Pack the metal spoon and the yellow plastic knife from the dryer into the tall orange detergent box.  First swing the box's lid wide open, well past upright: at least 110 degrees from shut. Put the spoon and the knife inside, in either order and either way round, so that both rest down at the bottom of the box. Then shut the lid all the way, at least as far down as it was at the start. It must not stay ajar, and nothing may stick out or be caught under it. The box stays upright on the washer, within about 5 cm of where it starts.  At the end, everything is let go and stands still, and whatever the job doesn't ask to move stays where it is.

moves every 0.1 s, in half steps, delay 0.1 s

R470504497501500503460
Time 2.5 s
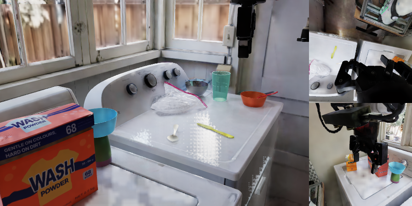C520 R556532403503600492462494408084e617446308

R441510495503500506460
R413514493506500510460
R420514492504502509460
R416518490504502509460
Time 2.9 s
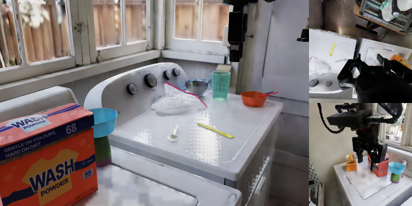C520 R548533402500600494463495407052e616446309

R412518490504502509460
R402518487505502512460
R419516489504502509467
R418518487504504509477
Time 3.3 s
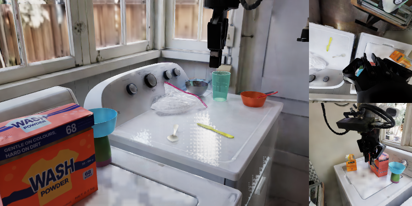C520 R534535400496600496464495407009e613444313

R415518485505504512486
R405520481507504513500
R423518482503502511500
R422520480503502511500
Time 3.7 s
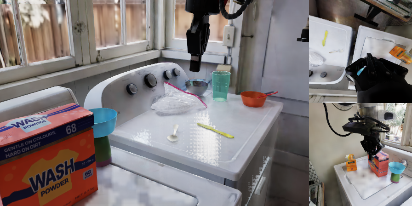C520 R524537399492600499464496407000e610443315

R419522478505502512500
R407524474507504513500
R424522476503504511500
R424524472503502511500
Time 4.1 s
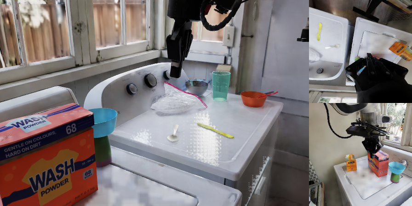C520 R512540396487599501464496407000e607443317

R423526471505502512500
R414528466506502515500
R428524469503504511500
R428526465504504514500
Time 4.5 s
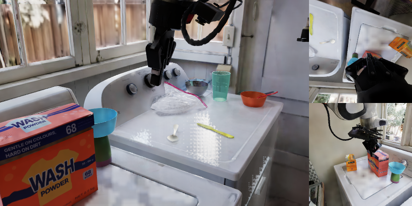C520 R501544392481598504465497406000e603442319

R427526462506504517500
R420530455507502520500
R437526461506502517500
R437528456506502517500
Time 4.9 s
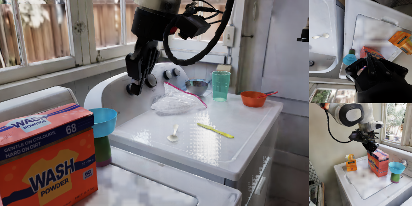C520 R491547387474596507465498406000e599441321

R436530455508502518500
R427534446509502521500
R441530454506502517500
R443532450506502517500
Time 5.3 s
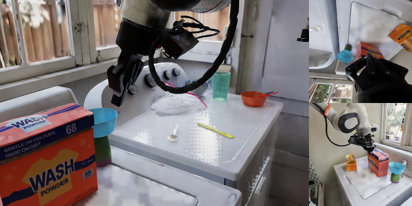C520 R481552380466593512466499406000e595441322

R444532448505502519500
R441536442506502522500
R451532448505502516500
R458530452503502515500
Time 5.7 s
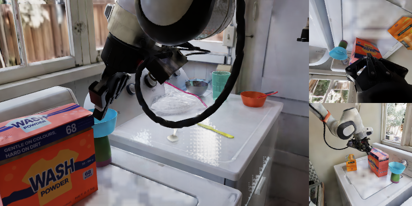C520 R473556373457589515466500406000e590441323

R465524460504504514500
R469520465504504514500
R476520469506502510500
R480516478504502509500
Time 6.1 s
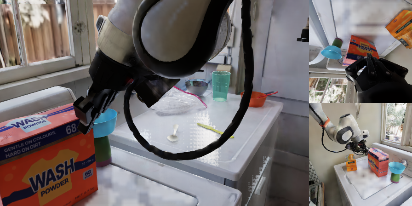C520 R467560367452586517466500406000e584441323

R485514485503502506500
R488510489503502506500
R491510488503502506500
R491508488503502506500
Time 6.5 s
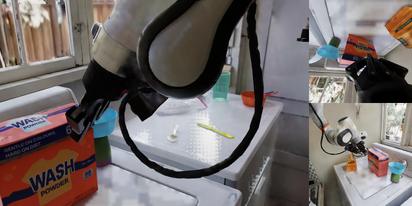C520 R465561364450585519465500406000e581442323

R492510486502500505500
R496506491
R498504495
hold
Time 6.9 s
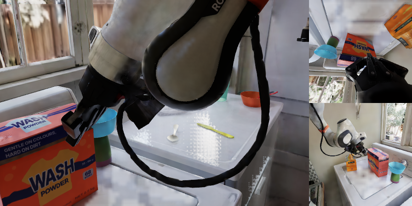C520 R464563363449584519466500406000e579442323

hold
hold
hold
hold
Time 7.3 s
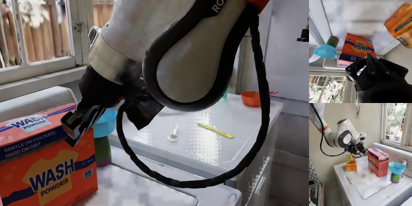C520 R464563362448583519466500406000e579442323

hold
hold
hold
hold
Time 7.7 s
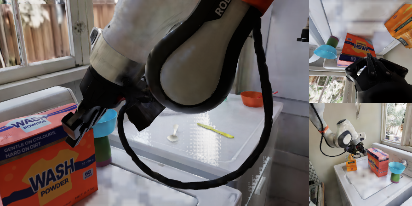C520 R464563362448583519466500406000e578442323

hold
R489514515503502504500
R480530528502502505500
R472544542498500508500e436518558
R472540537502504505500
R465544538504502505500
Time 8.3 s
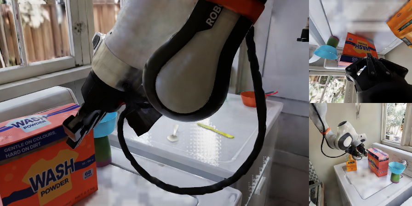C520 R463566367445581520464499407000e573444326

R456548533505502503500
R452556533507500504500e415540574
R455556532e421540573
R459550537
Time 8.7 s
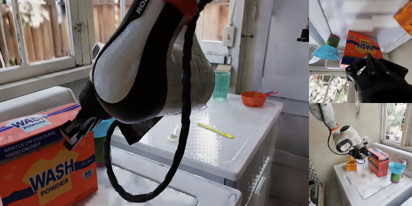C520 R458571371443579523462500408000e565447333

R463536537
R465522531
R473508519
R482498513
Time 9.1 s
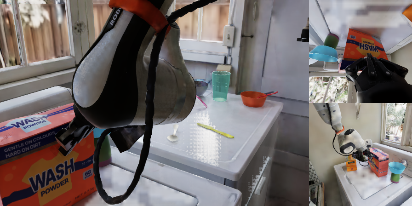C520 R454574375443579523462499408000e560450339

R489486508
R494476503
R496462500
R497448496
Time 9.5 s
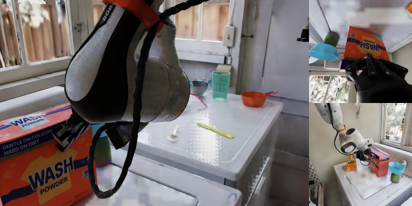C520 R453573377442578524461500408000e560449338

R498432495
R498418492
R492412493496492503500
R495436493496492500500
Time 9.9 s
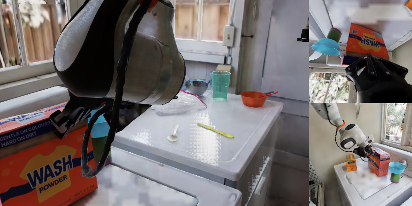C520 R453563378442578525461501408000e564447332

R499462490494494499500
R501484489495494497500
R501498489496496495500
R502502488496496495500
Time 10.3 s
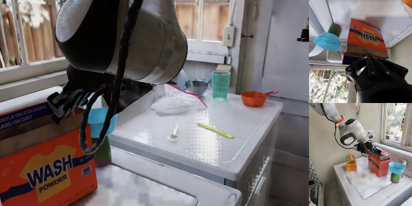C520 R452558379441577524463500407000e568445329

R502502488496498495500
R502502488
R503498490
R504498493
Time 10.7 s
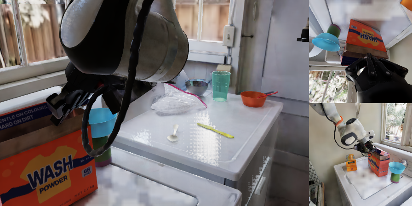C520 R452559377442579522464499407000e569445329

R504496497
hold
hold
hold
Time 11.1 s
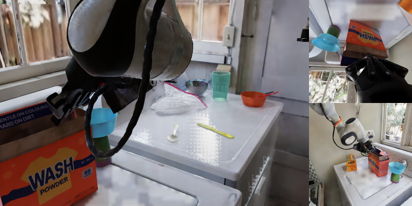C520 R453558377442579521464498407000e570445329

hold
hold
hold
hold
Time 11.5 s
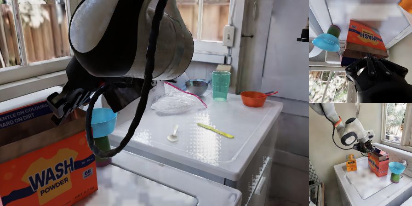C520 R453558377442579521464499407000e570444329

hold
hold
hold
hold
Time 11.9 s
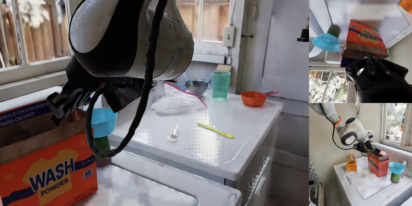C520 R453558377442579521464499407000e570444329

hold
R493488505499498497500
R493484505501500494500
R487470507499502490500
R492468510500504491500
R488458521498510487500
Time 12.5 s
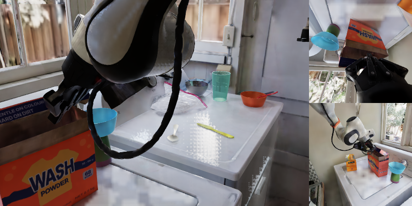C520 R451556376444580520465500406000e572444330

R481446530495516484500
R469440535494520483500
R457436536494520483500
R452444537493520484500
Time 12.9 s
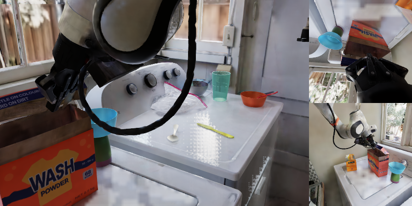C520 R449549380454586522457501410000e574444330

R446452539493520484500
R437464543492520486500
R428474547492520486500
R423486551489518487500
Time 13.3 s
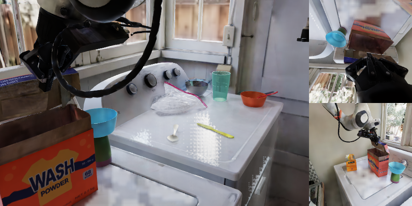C520 R444541386463590524448501415000e571445331

R421496552489518487500
R434502541491512491500
R438510534490512492500
R445512529492510493500
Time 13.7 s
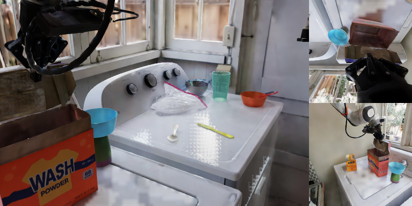C520 R437540392470592524441502419000e563448335

R449512526492510493500
R453510522493506496500
R459512521493506496500
R463512516492504498500
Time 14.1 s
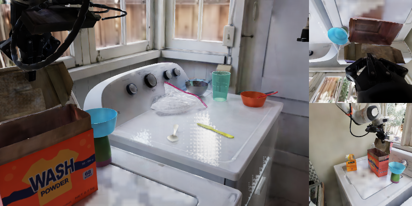C520 R433540396474594523438502422000e557451338

R466512516494504499500
R468512512494504499500
R469512510492504498500
R471512511492504498500
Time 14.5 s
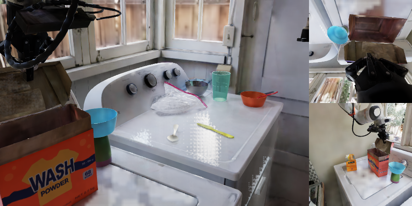C520 R431541399477594523436503423000e554453340

R473512508494502499500
R476510503495500502500
R480510498
R484508496
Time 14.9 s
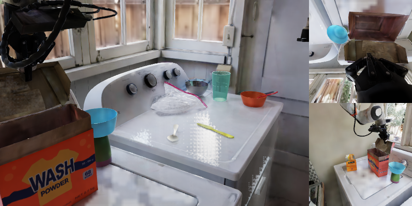C520 R430542400477595523435503424000e552454341

R484506496
R484506496
R484506496
R489506496
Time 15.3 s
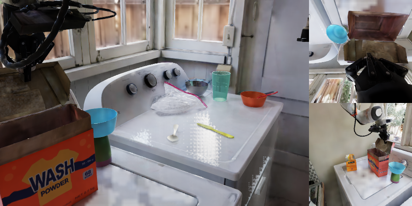C520 R429542400477595522435501424000e552455341

R493504496
R497500498
hold
hold
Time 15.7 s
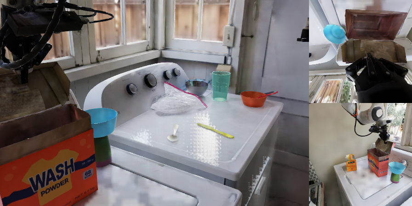C520 R428543400476595521435500424000e551455342

hold
R503500499
R503500499
R503500499
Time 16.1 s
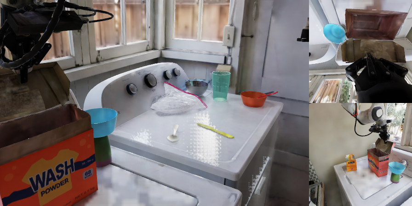C520 R428543400476595521436500424000e551455342

hold
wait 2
R527488488500500500540
R553478475500500500540
R579468464500500500540
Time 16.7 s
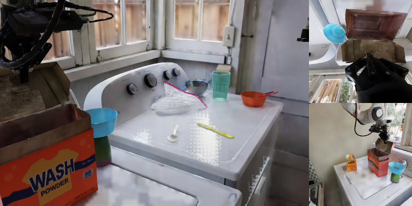C520 R428542399476595520436500423012e553454341

R576470467500500500540
R590478479498492495540
R600490494496484491531
R605500504493478487522
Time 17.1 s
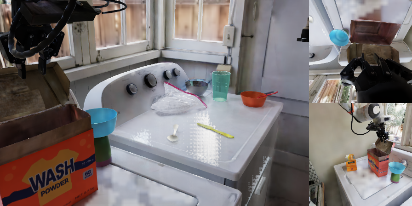C520 R438538396478596519438501421048e560450338

R609506515493474487514
R608508519493472487500
R606510523493470487500
R579506514496480491500
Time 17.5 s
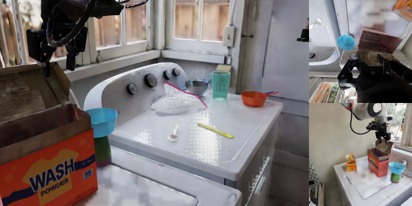C520 R452539400483598512450502413062e565447337

R577512518496480491500
R580516521494478490500
R590522527493474487500
R573518525496480491500
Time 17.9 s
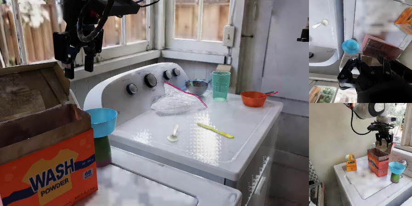C520 R463542404488599506461501408062e568446337

R571522528497478489500
R572528531498474487500
R565526527500476488500
R559528530504472484500
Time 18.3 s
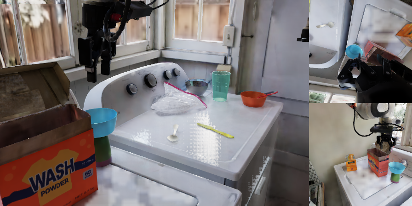C520 R473545408494600503473501404062e570446338

R552528529509466480500
R550532533512460475500
R550536537516456472500
R549538543516456472500
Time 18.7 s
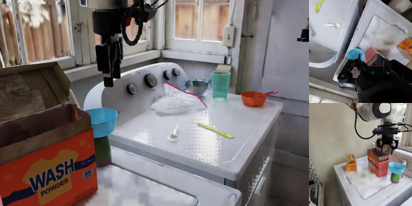C520 R480549412503600505492505400062e569447340

R549540548516456472500
R549540548516454472500
R551542549516454472500
R549544548516454472500
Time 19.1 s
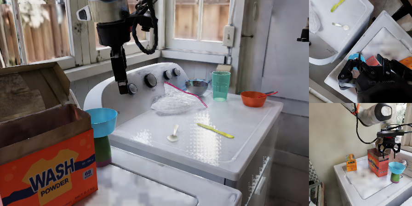C520 R487555417515598513517510402062e567448341

R548544550516454472500
R545546550516454475500
R542548553516454475500
R539550554515452477500
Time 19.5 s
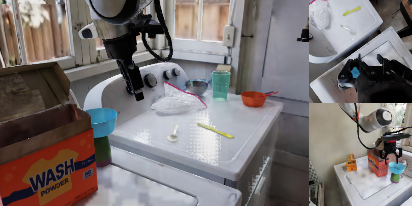C520 R494561423526594523540511409062e565449343

R537550553515452477500
R535552549514452478500
R533552548514450478500
R532552545514450478500
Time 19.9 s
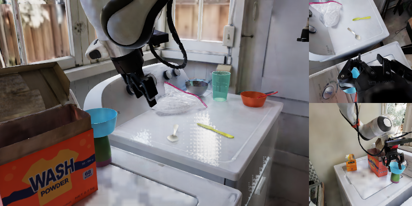C520 R501568430533588535562508422062e563451346

R533552544514450478500
R531554543514450478500
R530554540513450480500
R532562541514452483500
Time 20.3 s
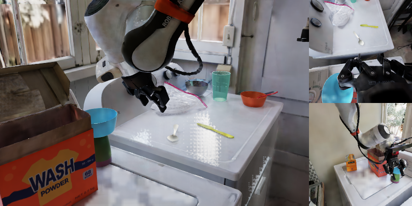C520 R507576438535579550581502441062e561452349

R534568542512454486500
R528560532511462492500
R526566531511468497500
R526570531513470501500
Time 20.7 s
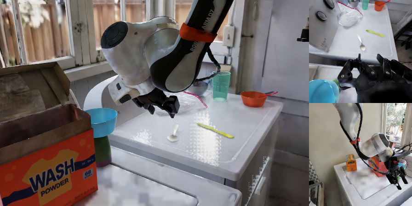C520 R513583444532574560590497456062e559455352

R527574529514470503500
R522566519509476505500
R518562512506480506500
R511552509506482506500
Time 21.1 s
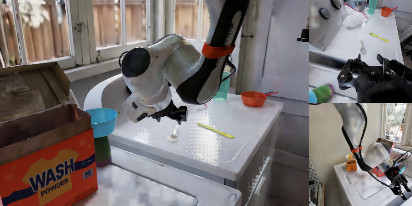C520 R518592450525568569595497468062e556458356

R507546508505484507500
R506544506503486506500
R503540502501488507500e479518509
R502536501501488507500
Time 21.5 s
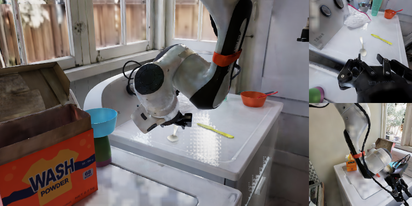C520 R521597452521565573597497474062e554460358

R497530501501490507500
R494528499501490507500
R492528498501490507500
R493528496501490507500
